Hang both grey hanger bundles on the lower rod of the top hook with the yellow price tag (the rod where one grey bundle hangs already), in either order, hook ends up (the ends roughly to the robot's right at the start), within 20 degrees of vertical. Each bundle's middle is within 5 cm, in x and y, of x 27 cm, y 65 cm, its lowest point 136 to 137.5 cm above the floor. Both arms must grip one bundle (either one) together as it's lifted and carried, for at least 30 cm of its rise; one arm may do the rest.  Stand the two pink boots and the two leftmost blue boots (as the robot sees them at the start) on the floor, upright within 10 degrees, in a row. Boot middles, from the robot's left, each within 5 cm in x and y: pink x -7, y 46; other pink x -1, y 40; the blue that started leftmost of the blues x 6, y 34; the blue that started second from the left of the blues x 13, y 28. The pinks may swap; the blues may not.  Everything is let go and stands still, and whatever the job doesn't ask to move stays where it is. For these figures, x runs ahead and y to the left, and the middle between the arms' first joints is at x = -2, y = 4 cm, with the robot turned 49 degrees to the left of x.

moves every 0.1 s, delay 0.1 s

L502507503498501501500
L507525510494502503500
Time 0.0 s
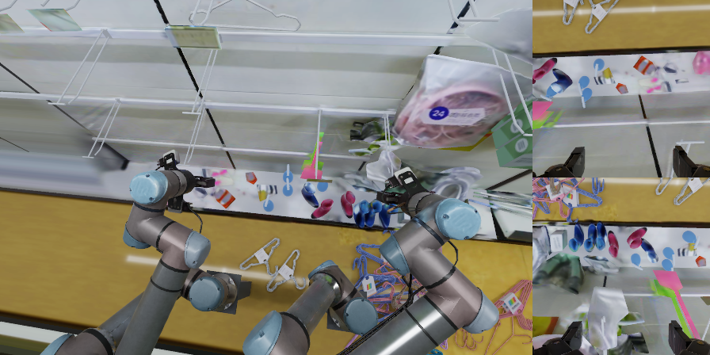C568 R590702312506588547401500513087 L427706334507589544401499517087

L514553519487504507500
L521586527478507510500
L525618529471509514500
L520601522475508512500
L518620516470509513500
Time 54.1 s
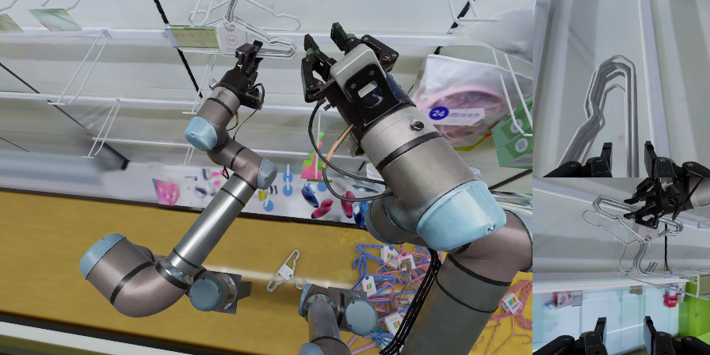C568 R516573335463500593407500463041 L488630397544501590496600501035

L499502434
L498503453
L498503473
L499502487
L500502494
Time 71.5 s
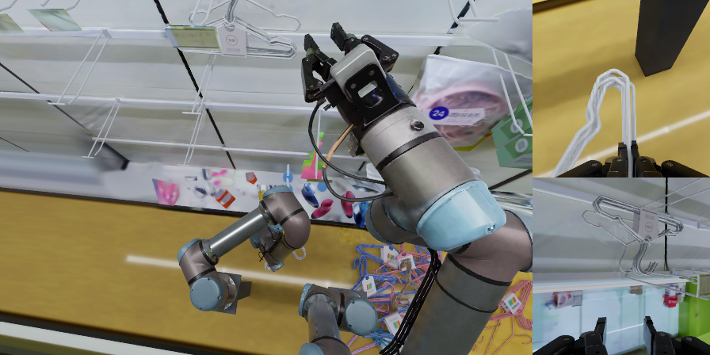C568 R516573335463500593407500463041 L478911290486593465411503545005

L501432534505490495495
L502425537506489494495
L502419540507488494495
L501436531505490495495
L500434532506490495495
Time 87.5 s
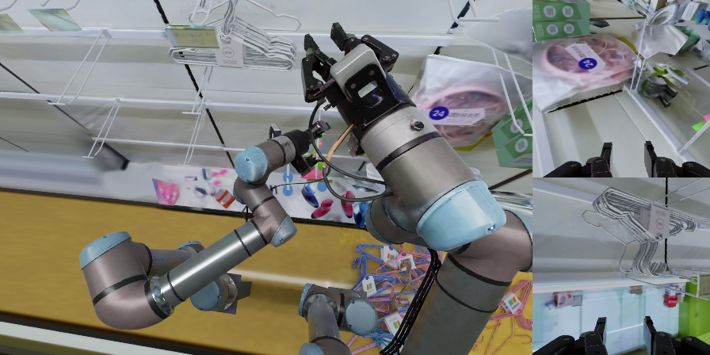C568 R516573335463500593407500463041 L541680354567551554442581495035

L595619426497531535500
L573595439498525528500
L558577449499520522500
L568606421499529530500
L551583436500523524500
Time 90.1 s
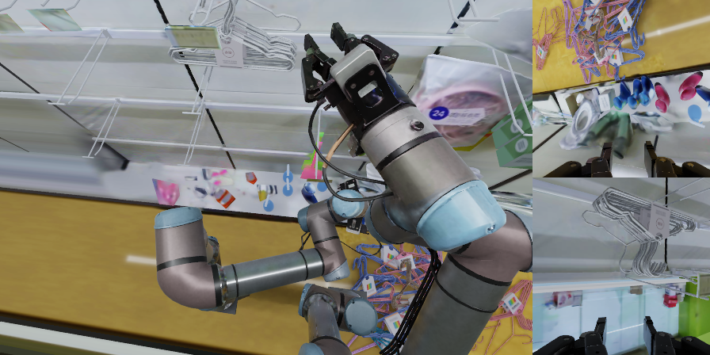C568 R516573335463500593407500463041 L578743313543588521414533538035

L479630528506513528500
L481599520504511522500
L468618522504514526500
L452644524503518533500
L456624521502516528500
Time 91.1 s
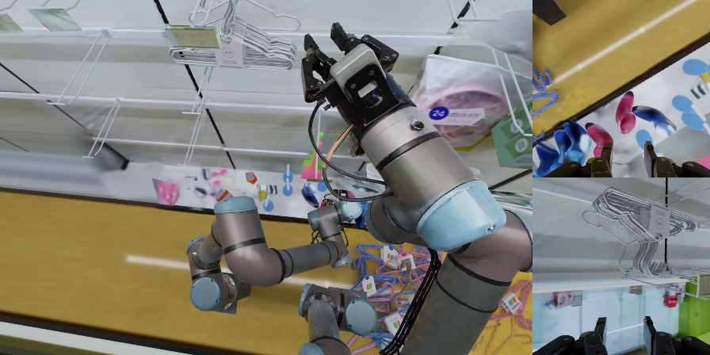C568 R516573335463500593407500463041 L559813326497598522425483564035

L472546504499507511500
L484525502499504506500
L491513501500502503500
L495507501
L496504500
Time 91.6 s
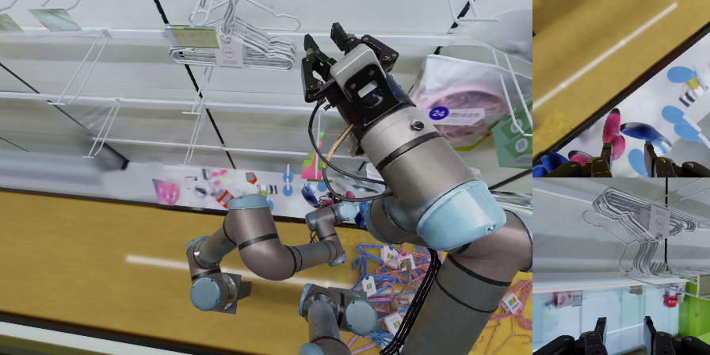C568 R516573335463500593407500463041 L553824327489597521430478568035

L497502500
hold
hold
hold
hold
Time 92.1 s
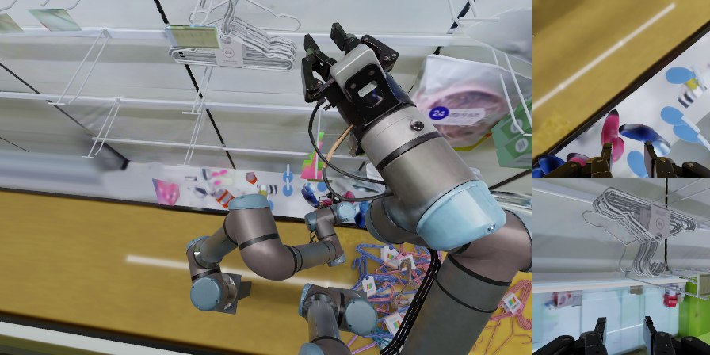C568 R516573335463500593407500463041 L552825327488597521431477568035

hold
L507502502
L522510508500504498500
L544523517500508496500
L568540528501514493500
L590557538501519491500
L605575547503524489500
L585563539503519491500
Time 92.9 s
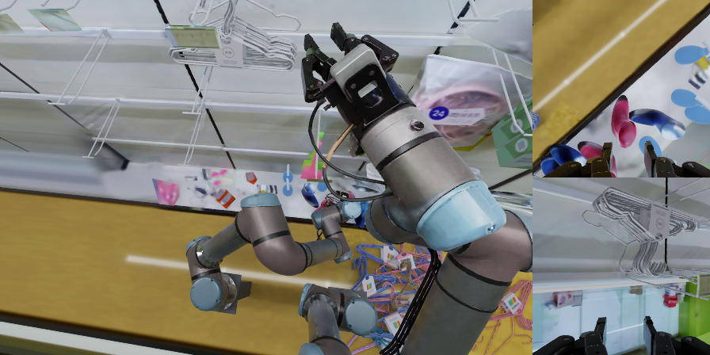C568 R516573335463500593407500463041 L569835334497597523438480576035

L588576542504522490500
L587588545506524489500
L568572536505520491500
L568585539507522490500
L563592539509524490500
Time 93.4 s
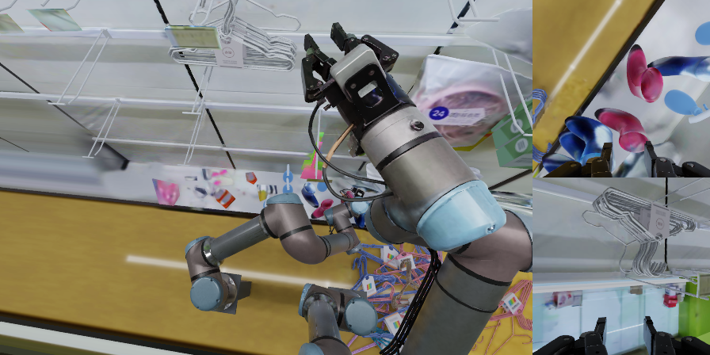C568 R516573335463500593407500463041 L595858347513596526455482588035

L558602540510525490500
L550604538512526490500
L538598533512524491500
L526583526511520492500
L516563518509515494500
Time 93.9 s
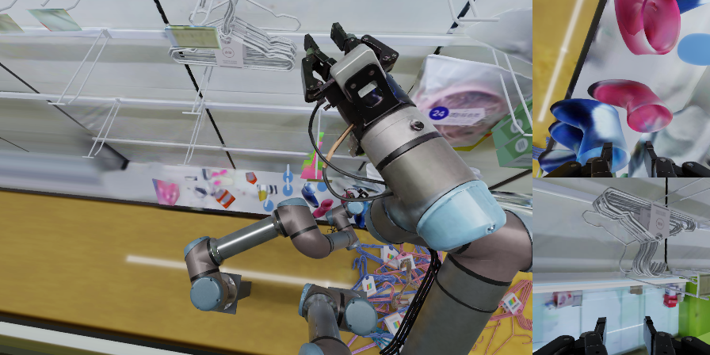C568 R516573335463500593407500463041 L610884357528591531474476594035

L508541511506510496500
L504524506503506498500
L502513502501503499500
L501506501
L501503500
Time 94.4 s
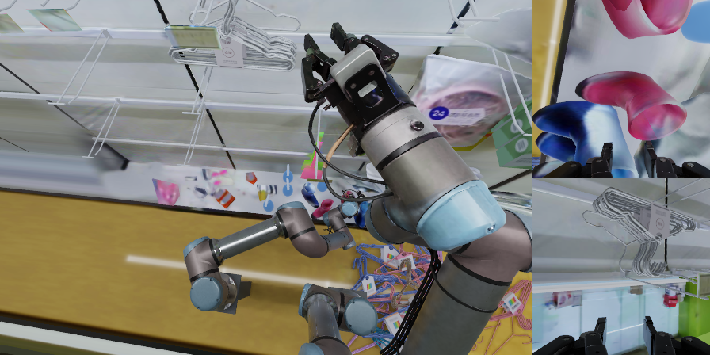C568 R516573335463500593407500463041 L613897360535588532483472594035

hold
hold
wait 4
L498505503
L496510506
L495515508501499500500
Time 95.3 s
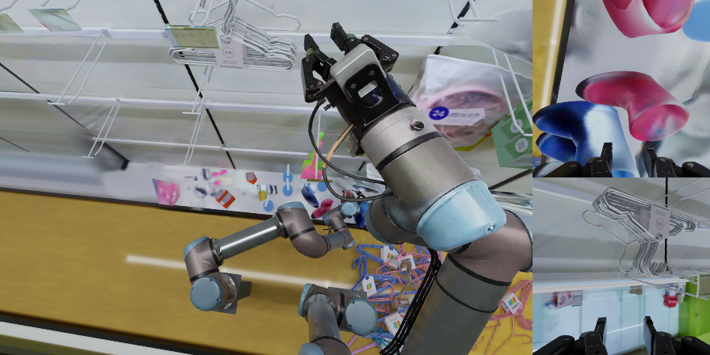C568 R516573335463500593407500463041 L613898361535588532484472595035

L495514508
L497516508
L498517509
L500519510
L501520510500499500500
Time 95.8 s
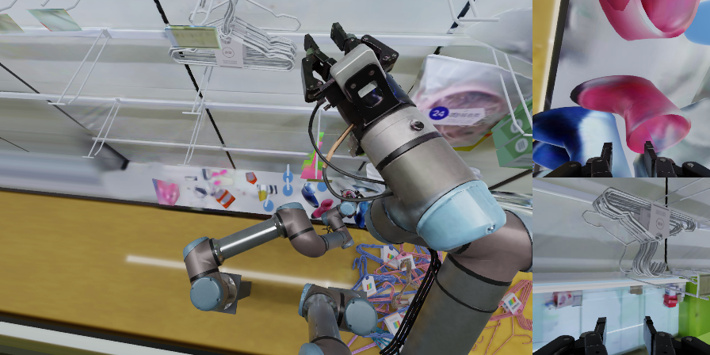C568 R516573335463500593407500463041 L612902363535588533483471594035

L501521510
L501518509
L503519508
L505519508
L506520508
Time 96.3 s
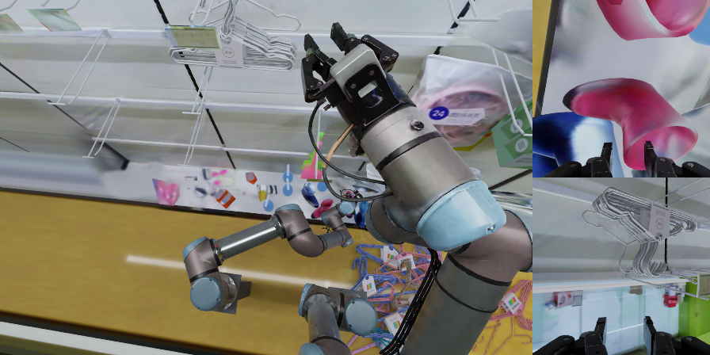C568 R516573335463500593407500463041 L612909366535588533482472594035

L506516507
L504511504
L502505502
L501502501500500500465
L500501500500500500465
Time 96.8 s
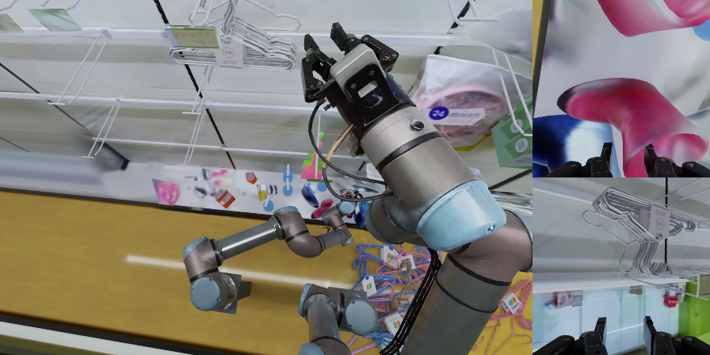C568 R516573335463500593407500463041 L613912367535588533482472594035

L500500500500500500465
hold
L500500500500500500482
L500500500500500500488
L500500500500500500488
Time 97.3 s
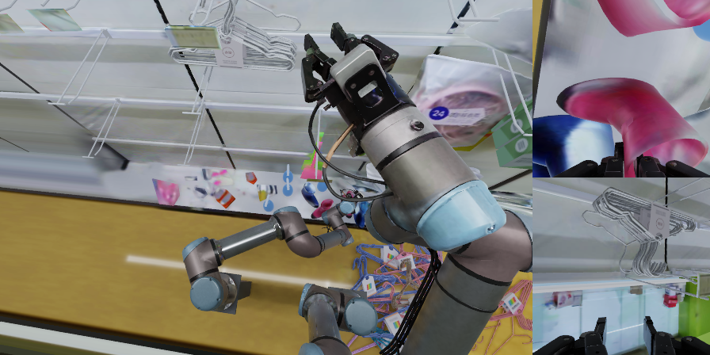C568 R516573335463500593407500463041 L613912367535588533482472594011

L500500500500500500489
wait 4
L498490498
L497479496500502500490
L489462490499508499490
L483445486499514497490
L475434481499520496490
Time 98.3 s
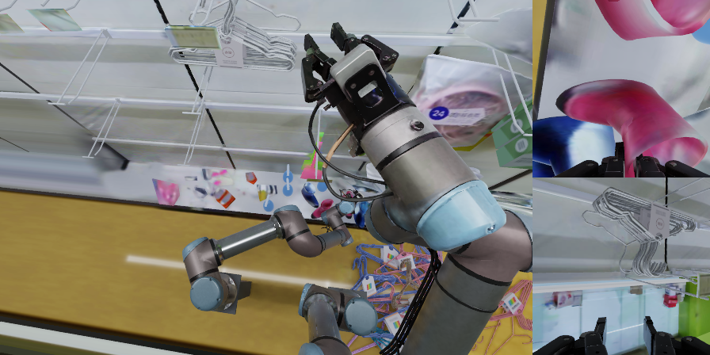C568 R516573335463500593407500463041 L612908366536588531485472595011

L467429478499524496490
L463427475499527495490
L460425473499528495490
L459425473499529495490
L459426473499529495490
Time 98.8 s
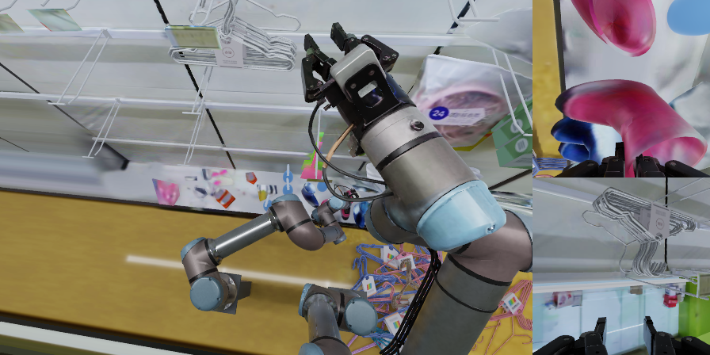C568 R516573335463500593407500463041 L602890359545587520507474596010

L464434476499525496490
L469443479499522496490
L479459486500515497490
L487473491500510498490
L493484496500505499490
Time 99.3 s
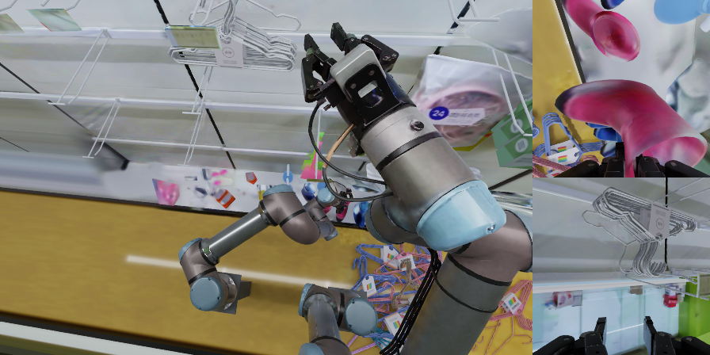C568 R516573335463500593407500463041 L591872352552585506530475592010

L497490498
L499493500
L500495500
L501496501
L501498501
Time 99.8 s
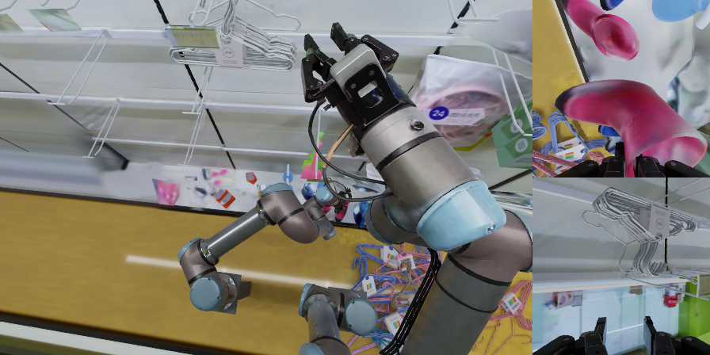C568 R516573335463500593407500463041 L591869352552585505532474591010

hold
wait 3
L497506481497504500490
L484520430490513503490
L462532363479525506490
L464529372481524506490
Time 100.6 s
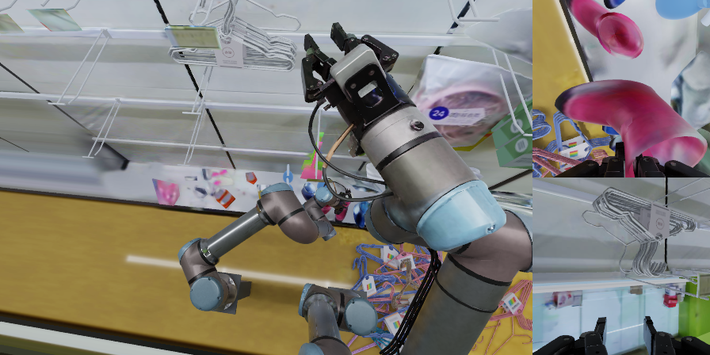C568 R516573335463500593407500463041 L589871347552585501536477591010

L470520398485519504490
L450517368479524505490
L459511398484518504490
L434507357476524506490
L445503388481519505490
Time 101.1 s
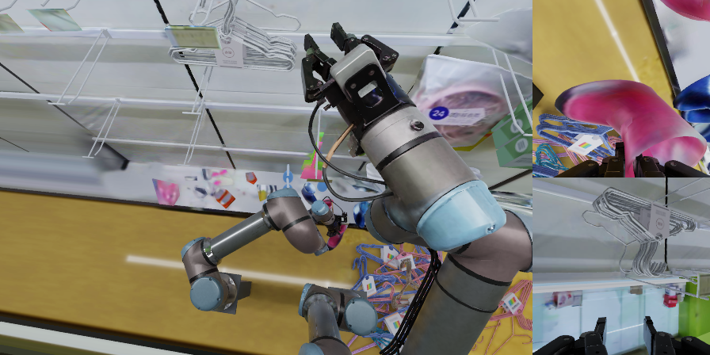C568 R516573335463500593407500463041 L576878306543585470559499581010

L431496374477521505490
L447495408483516504490
L450492419484514503490
L466493446489509502490
L478495466493506502490
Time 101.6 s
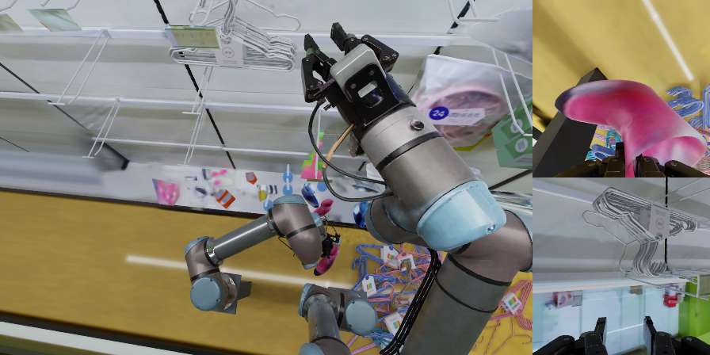C568 R516573335463500593407500463041 L559877276531579447572517567010

L487497481496503501490
L493498490
L496499495
L498499497
L499500498
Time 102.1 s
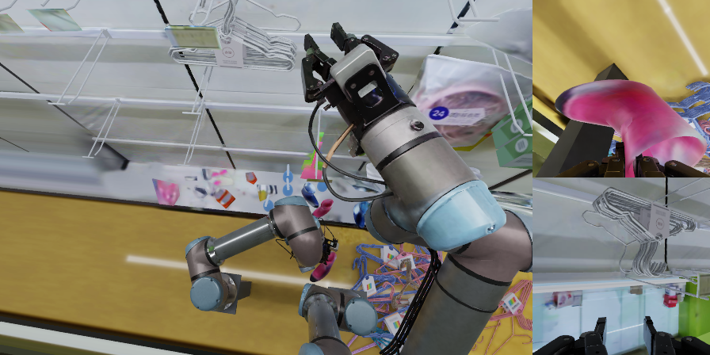C568 R516573335463500593407500463041 L556877271529577444573520565010

hold
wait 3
L497503506
L488511521502497499490
L474524543504494497490
L454540569507490495490
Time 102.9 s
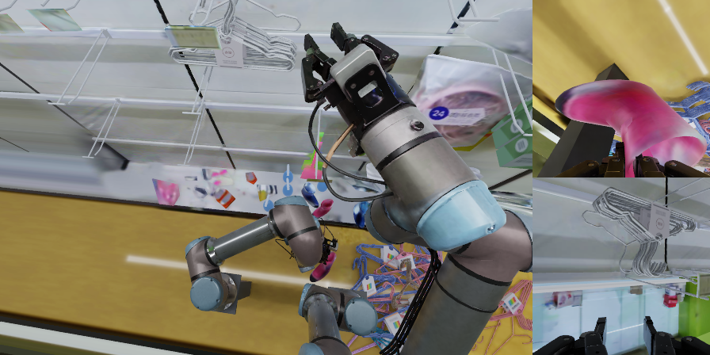C568 R516573335463500593407500463041 L555877273530577444573519566010

L430555591509487493490
L438547576508489495490
L418556585510487494490
L396563589513484494490
L412552571511487495490
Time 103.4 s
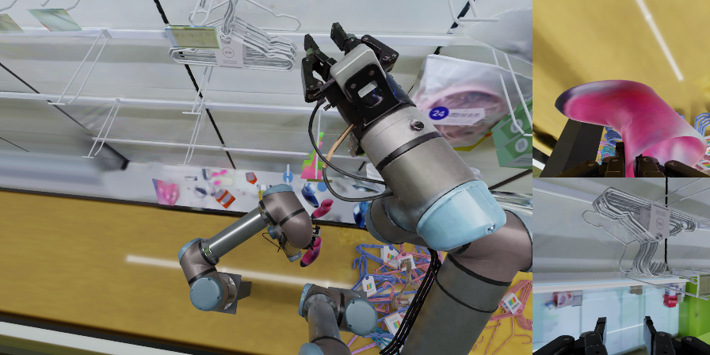C568 R516573335463500593407500463041 L536892298542579456565508575010

L387560573513484496490
L413545551510488497490
L388553551512485498490
L413540535509489499490
L386549533512486499490
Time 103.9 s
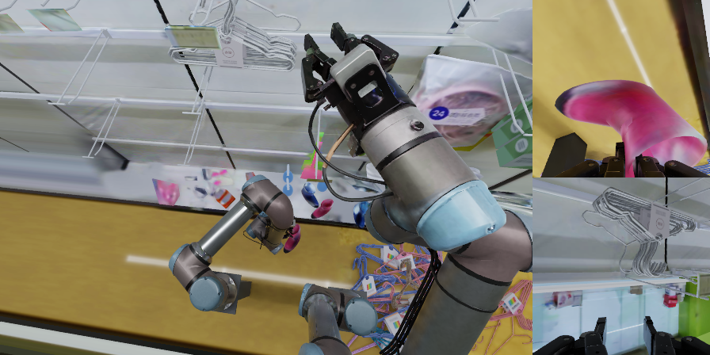C568 R516573335463500593407500463041 L506908317550582472553496584010

L365554523515483500490
L387545516512486500490
L373548504514484502490
L369547489514483503490
L396537487511486503490
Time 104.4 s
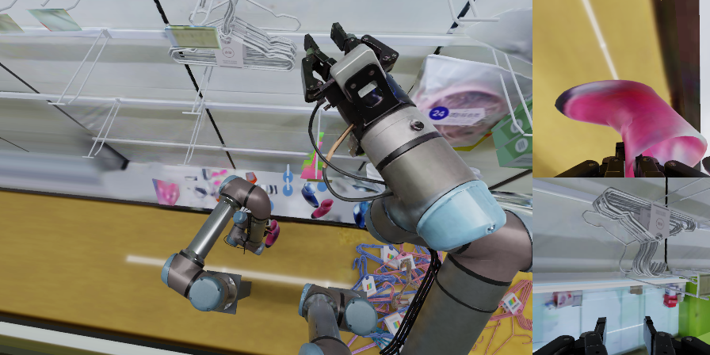C568 R516573335463500593407500463041 L474920323553584490541485590010

L395536476511486504490
L401533467511486505490
L407530461510486505490
L419526460509488505490
L440519466507490504491
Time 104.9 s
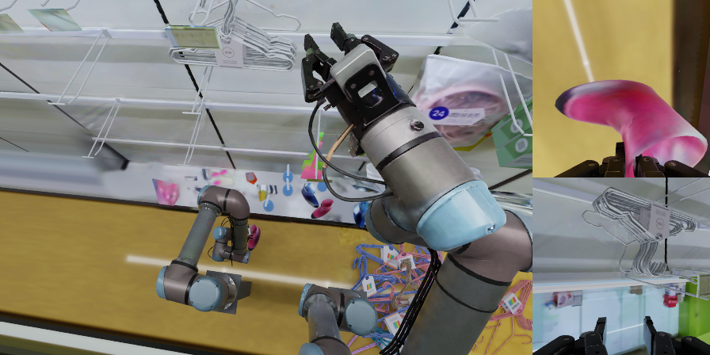C568 R516573335463500593407500463041 L442931317550586508528475593010

L461513476505494503491
L478508485503496502491
L488504492
L494502496
L497502498
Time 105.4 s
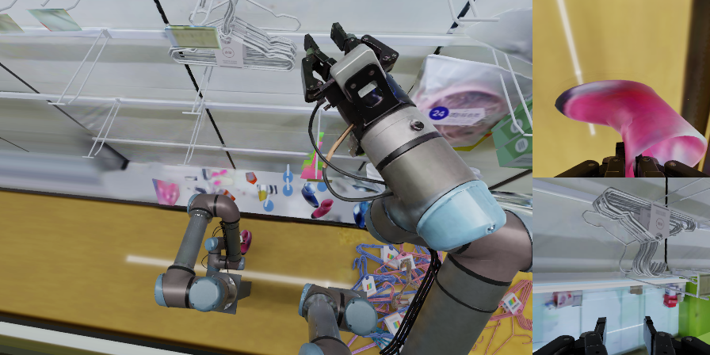C568 R516573335463500593407500463041 L430935310547587515523471593010

L498501498
L499501499
hold
hold
hold
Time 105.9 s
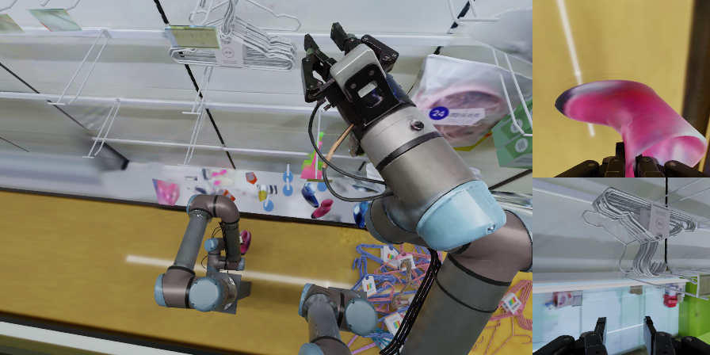C568 R516573335463500593407500463041 L430935310547587516522471593010

hold
L495503501
L491507502
L486510503
L483512504
L481513504
L485510504
L488512504
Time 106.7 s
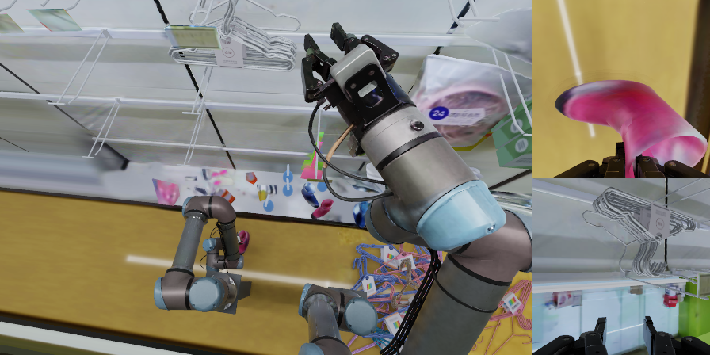C568 R516573335463500593407500463041 L425938310547587516523471593010

L490514503
L492517503
L494514501500500500519
L496510500500500500519
L498506500500500500519
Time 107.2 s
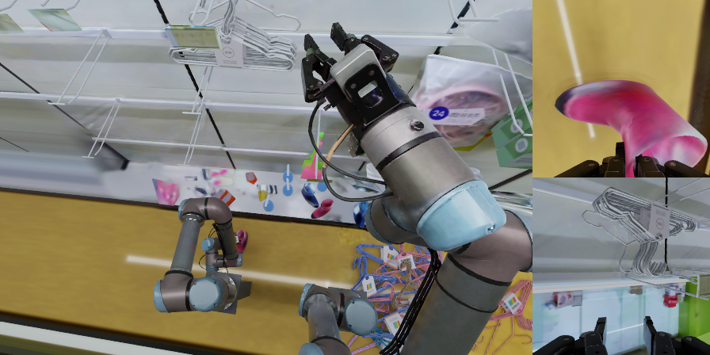C568 R516573335463500593407500463041 L422942311547587516523471593010

L499503500500500500519
L500502500500500500506
hold
hold
hold
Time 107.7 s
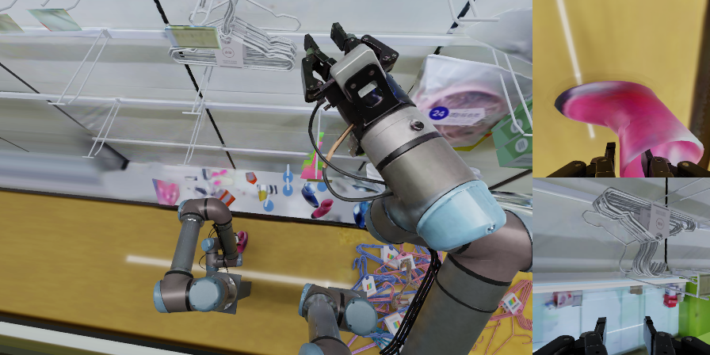C568 R516573335463500593407500463041 L422944311547587516522471593028

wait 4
L501488500
L501477501
L510460505498497501500
L518446511497494503500
L530438517496489506500
L540434522495486508500
L547432525494483509500
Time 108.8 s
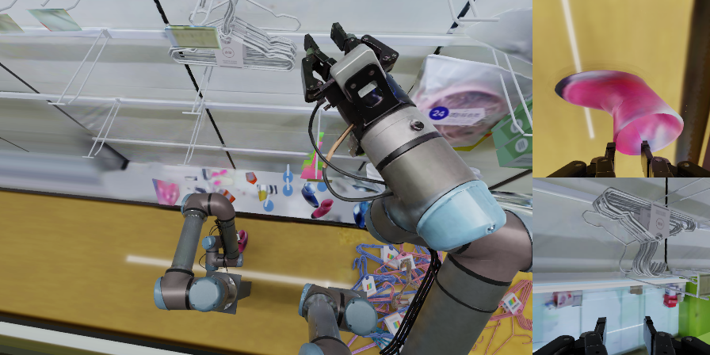C568 R516573335463500593407500463041 L426932313544588516519474595028

L552432527494482509500
L541448522495486507500
L542448522495485507500
L544447523495485508500
L548442525494483509500
